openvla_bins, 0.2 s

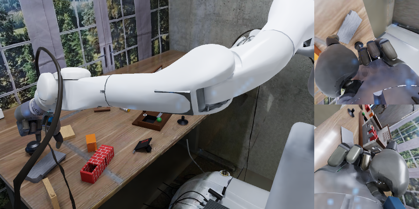R 179 -149 1181, -72 26 -64, 16 -84 -51, 68, tips -78 -121 231, -78 -203 231, -38 -144 129, -10 -143 128, 2 -156 117. L -339 120 744, -9 95 30, -92 -19 33, 66, tips -73 126 224, -73 204 225, -30 148 125, -9 148 127, 6 160 114. Camera 550, 0 -88 -48

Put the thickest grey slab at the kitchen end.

128 128 128 128 128 128 189 128 128 128 128 128 128 128 128 128 128 128 128 128 128 128 126 134 128 124 128 128 184 128 128 128 128 128 128 128 128 128 128 128 128 128 128 128
